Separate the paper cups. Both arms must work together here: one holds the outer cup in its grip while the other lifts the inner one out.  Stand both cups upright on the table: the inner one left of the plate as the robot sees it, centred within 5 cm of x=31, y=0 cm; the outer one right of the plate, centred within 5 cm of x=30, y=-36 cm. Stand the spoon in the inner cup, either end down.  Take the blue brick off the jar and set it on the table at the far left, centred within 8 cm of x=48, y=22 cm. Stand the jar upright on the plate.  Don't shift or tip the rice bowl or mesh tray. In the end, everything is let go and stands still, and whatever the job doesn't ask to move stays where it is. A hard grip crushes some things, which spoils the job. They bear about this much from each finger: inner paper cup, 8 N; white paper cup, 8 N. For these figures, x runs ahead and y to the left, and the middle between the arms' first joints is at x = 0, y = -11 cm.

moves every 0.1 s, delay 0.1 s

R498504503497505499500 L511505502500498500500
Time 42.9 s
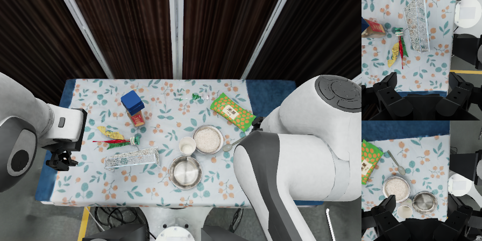C567 R554644287497600500495500400085e553559168 L430643290501600502500502400085e428559171

R497508506493510499500 L522510505500497500500
R493516511487519497500 L540519509500494500500
R491523516481525496500 L556528512499492500500
R488530523476531496500 L566536514498491499500
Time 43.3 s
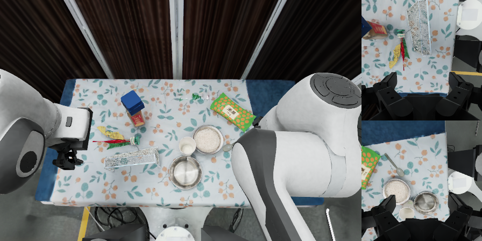C567 R554645287498600498488498401085e553558170 L433643291500600503501503400085e428559171

R486535528472535496500 L570541515497490499500
R484538532470538497500 L570542516497490499500
R482539533469539497500 L569541517497489498500
R482539534469540497500 L569539517497489498500
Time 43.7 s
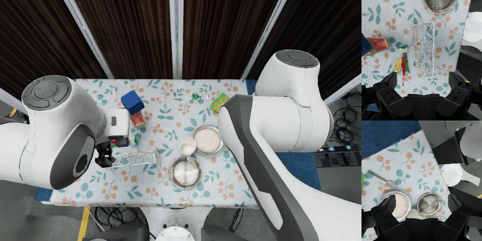C567 R551654291498597474452477416085e551552194 L454653295499600504511504401085e430556180

R481537533470540497500 L570537518497489498500
R481536532470540497500 L569537518497490498500
R481534531471540497500 L569537518496490498500
R481533531471540497500 L567539518496490497500
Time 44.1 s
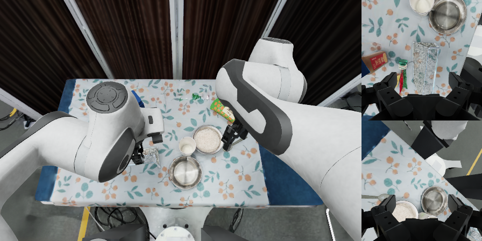C567 R546664299487586451423460450085e553554223 L472663298498600504521504402085e434553194

R481533531471540497500 L565540518496490498500
R482533530471540497500 L560542518497490498500
R482534530471540497500 L556543517497491500500
R482534528471540497500 L552544517497492500500
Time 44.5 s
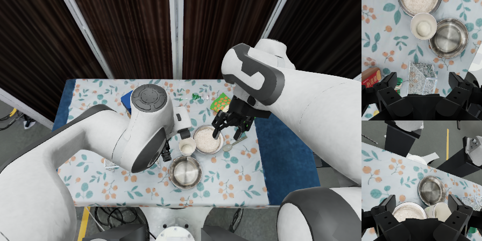C567 R541673306468573439410457496085e557563244 L490672302500600502530502405085e438552210

R482535527471540496500 L550545516498492500500
R481535524472539496500 L545542515498493499500
R480535521472539496500 L541540513498493499500
R479534515473537497500 L533533510498495499500
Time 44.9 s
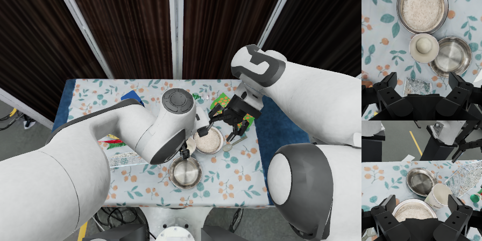C567 R536684313445558440416466543085e561573257 L503683305500600501537501407085e441555227

R478533511474536497500 L527527509499496500500
R479532506477532497500 L518518507
R479532501480530497500 L511512506
R480528495483525497500 L506507505
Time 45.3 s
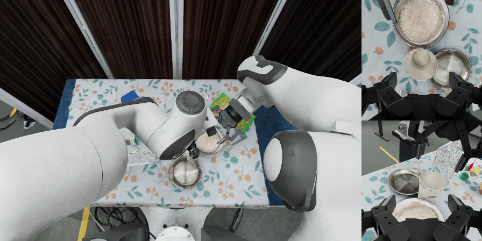C567 R531693316428547449436483575085e563579264 L510690306501600500541500409085e443559236

R482525492485522498500 L503505505
R486518492488518498500e491502503 L502505504
R489515494490515498500e489501502 L502506503
R493510496493510498500 L502506502
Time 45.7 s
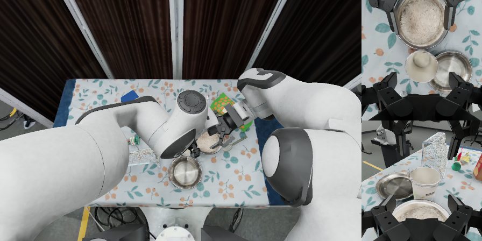C567 R526699314419541458452495588085e563581265 L510690307500600500541500409085e444559237

R493508498496506498500 L503505501
R493506499498504499500 L502504501
R494505500498503499500 L501502501
R495505499498503500500
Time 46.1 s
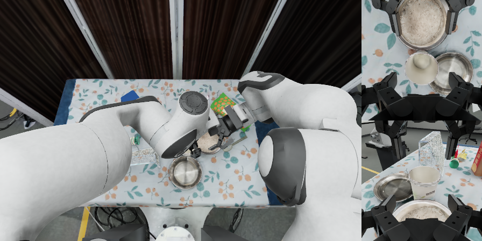C567 R525700314418541460456499590085e562581266 L511691307500600500541500409085e444560239

R496505499498503500500
R496505499
R497504499
R498503499
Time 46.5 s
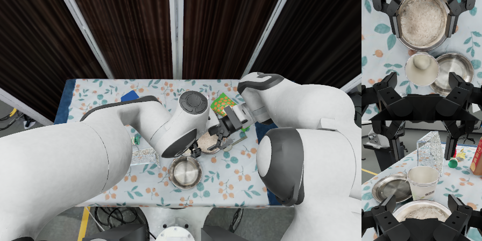C567 R525701314417540462458500591085e561581266 L511692308500600500541500409085e444560239

hold
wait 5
R490503497 L499504500
R480508493 L499509500
R469513488 L499515500
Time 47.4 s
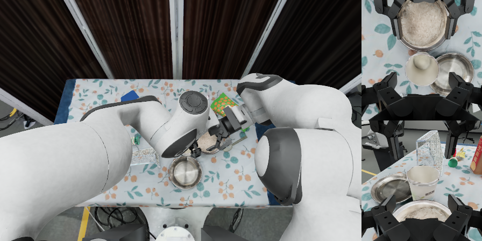C567 R524702314417540462459501591085e560581266 L511692308500600500541500409085e444560240

R461518483 L500520500
R462518482e479501502 L500523499
R466517482e480502502 L501523499
R475514486 L501520499
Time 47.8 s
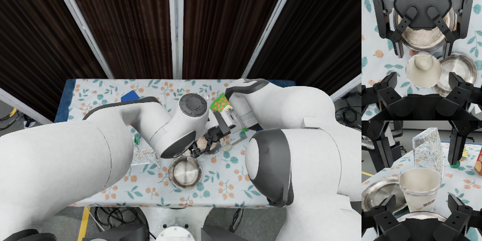C567 R515706311417540462460502591085e557582267 L510694308500600501541501409085e445561241

R484511489503499500500 L501518499
R490507492503499501500 L501513499
R493505494503499501500 L502509499
R496503496503499502500 L502507500
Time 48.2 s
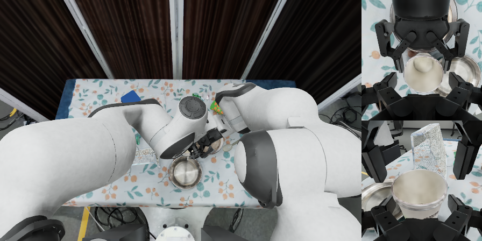C567 R507710307417541462459503591085e552582267 L510698308500600501541501409085e445562244

R497502497503499501500 L501505500
R498501497503499501500e495500500 L501505500
R498501497503499501500 L501505500
R499501497503499502500 L501505500
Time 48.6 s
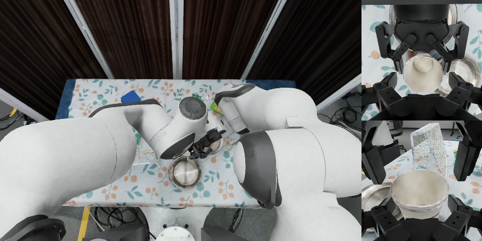C567 R507710307417541462460503591085e552582267 L510698308500600501541501409085e445563244

R499500497503498502500 L501505500
R500500497 L501503500
hold
hold
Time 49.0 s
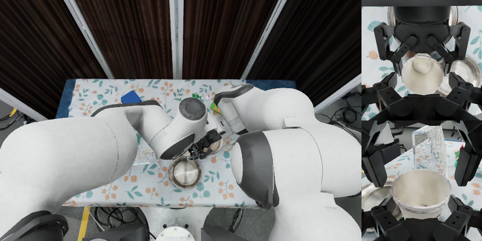C567 R506710306417541462459500591085e551582267 L511700308500600500541500409085e446563245

L501498502
L501498502
hold
hold
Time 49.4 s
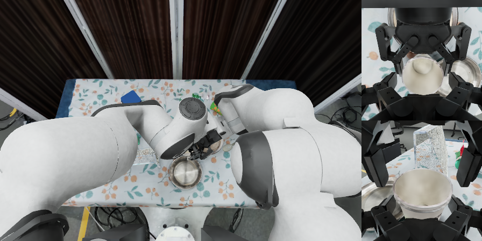C567 R507710306417541462458500591085e551582267 L511700308500600500541500409085e446563245

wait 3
R499500501 L499500499
R499500502 L499500498
R499500501499500500477 L499500498
R499500501499500500477 L499500498
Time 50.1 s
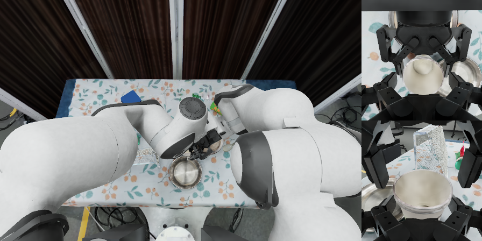C567 R506710306417541462458500591085e551582267 L511700308500600501541500409085e446563245

R500500501499500500480 L499500498
R500500502500501499495 L499500499
hold
hold
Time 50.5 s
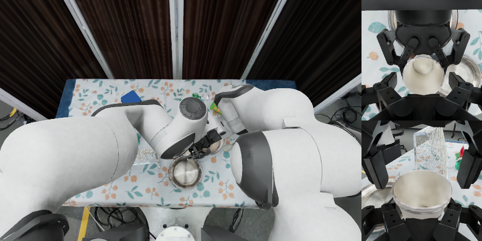C567 R506710306417540462458500591062e551582267 L511700308500600500541500409085e446563245

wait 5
L499500499500500500480
L499500499500500500480
L499500499500500500482
hold
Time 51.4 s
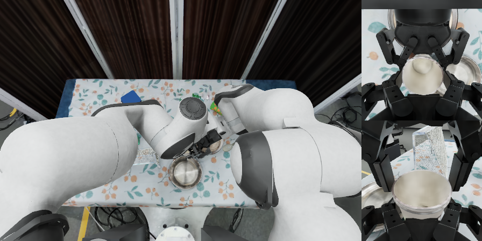C567 R506710306417541462459500591063e551582267 L511700308500600500541500409066e446563245

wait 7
L499493499
L499487499
R500497499 L499476499
R500495499 L500465499
R500492499e493497497 L500450499
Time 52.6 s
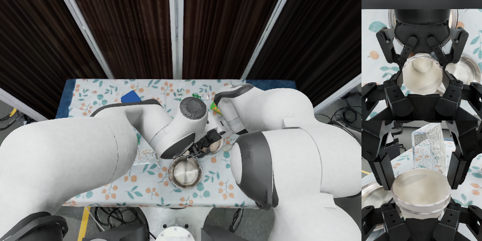C567 R506710307417541463459500591063e550582267 L510698308499600500541501409065e445562243

R500490498e492496496 L501439499
R500488497 L501435500
R499486496 L501435500
R499487495498500503500 L501442499
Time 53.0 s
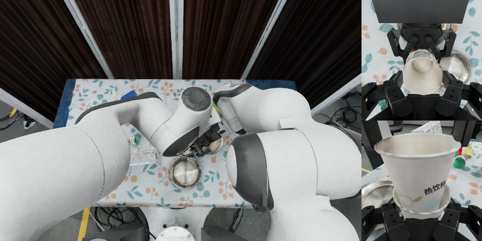C567 R506710308418543463459500591063e549582266 L510685308498600501542502409065e444558235

R500489495498500503500 L501449498498501498500
R501492494498500503500 L502466498498501497500
R501493494498500503500 L503479498498501497500
R500493494498500503500 L504490498498502497500
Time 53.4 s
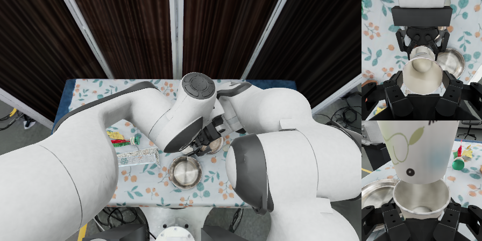C567 R506708308418543463459500591063e548581266 L510672308497600502543503410065e442555227

R500493493498500503500 L504494498497502497500
R500495495 L504495498497502497500
R501496497 L505495498498502497500
R500497498 L504495499498501497500
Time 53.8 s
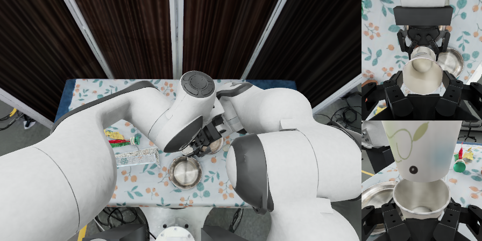C567 R506707307417541462458501591063e549581266 L510671308498600501543502410065e442555226

L503495500
L502496500
L500497500
hold
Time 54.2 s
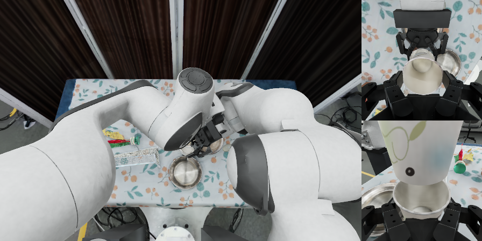C567 R506706306417541462459501591063e549580265 L511670308500600499542499409065e442555226

hold
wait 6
L496503490500494500500
L493505481500489500500
L488509465501479501500
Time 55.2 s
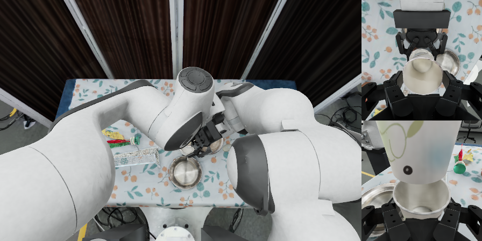C567 R506706306417541462459501591063e549580265 L511670307501600499543499410065e442555225

L484511453502471501500
R501493499 L481513444503465501500
R501484497 L478513440504463501500
R510468489500501500500e500476477 L473514442504462501500
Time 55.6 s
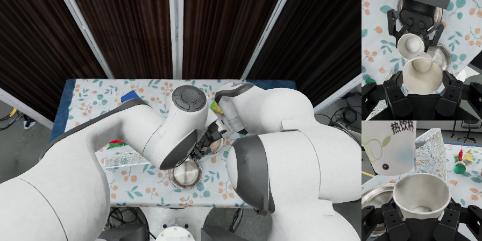C567 R506706306417541462459500591063e549579265 L507673295500600496566497425065e441553216

R519454482500503500500e504465465 L470514446504462501500
R543459468500507499500 L464515455504463501500
R563470457500511499500 L460517463505464501500
R576482448499513499500 L453519474505466501500
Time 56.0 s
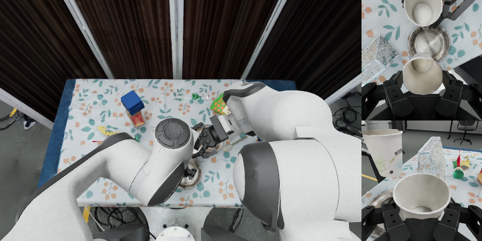C567 R510699304415540465461499592063e549574260 L499678280500600496587498450065e439552202

R582491442499513499500 L449522481505467500500
R577498446499511500500 L445523490504469500500
R570502452499509500500 L442523497504471500500
R554513463499505500500 L446523502503474500500
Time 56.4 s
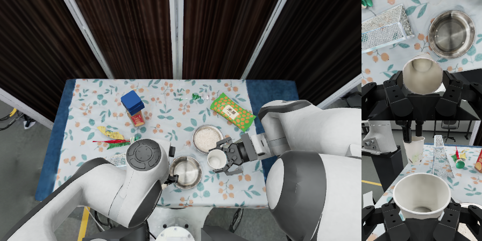C567 R535696289411541481479499598063e558567251 L482686273500600497599500485065e437553192

R541523471499502499500 L452524504503477500500
R526529480 L468525505502484500500
R518535484497496499500 L482527505502490500500
R513534488496495499500 L495525504501495499500
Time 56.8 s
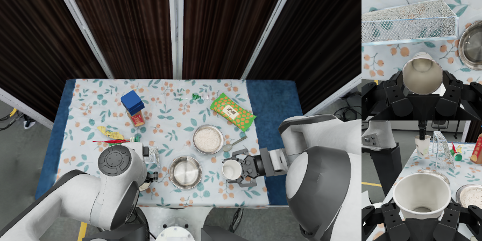C567 R546700281409540489487497599063e564567250 L467693273499600500600501505065e437553191

R510531492497495499500 L504524503500497499500
R510527498497495499500 L508523502
R509523502498496499500 L510521503
R508518504498497500500 L509516503
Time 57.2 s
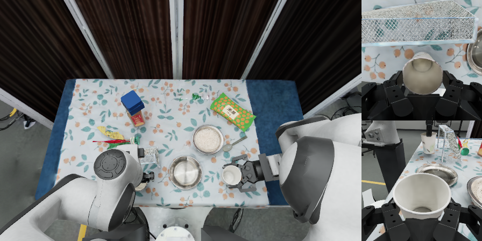C567 R547706278410541487485499599063e565571255 L464697273499600501600501508065e438553196

R507514505 L509512503
R506512505 L509509503
R506510505 L509507504
R506509505 L509506504
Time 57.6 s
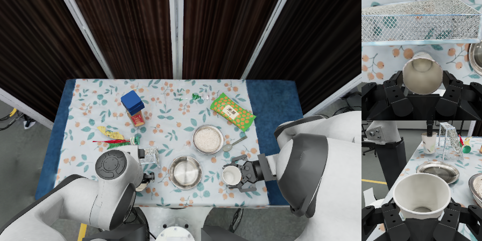C567 R547707278410541486484500599063e565572257 L464699273500600500600500509065e439552199

R506509504 L509506503
R505509503 L507506502
R504507501 L505504502
R502504500 L502503501
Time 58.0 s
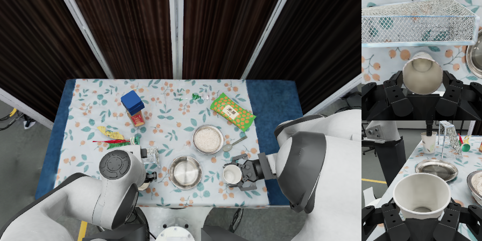C567 R549709279410541485484500599063e565574258 L467700274500600501600500509065e439552202

hold
R500498499 L498499500
R501498499 L497498500
R501498498 L497498500
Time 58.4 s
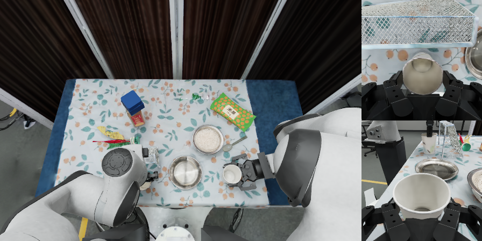C567 R549710279409540485483501599063e566576260 L467701274500600499600500509065e439552205

R501498498 L497498500
R501498498 L497498500
R501498498 L498498499
R501498498 L498498499
R501498498 L498498499
R500498499 L498498499
R500498499 L498498499
L498498499
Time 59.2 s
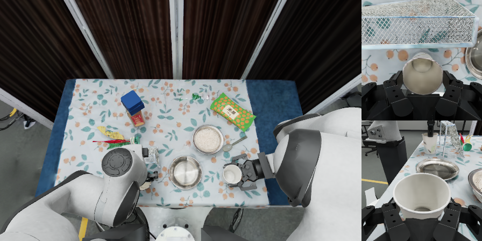C567 R549710279410540484483501598063e566576260 L467701274500600500600500509065e439552205

L498498499
R500498500501500499522 L498498499500500500520
R500498500501500499522 L498498499500500500520
R499498500500500499521 L498498499500500500518
R498497499500500500508 L499499499500500500505
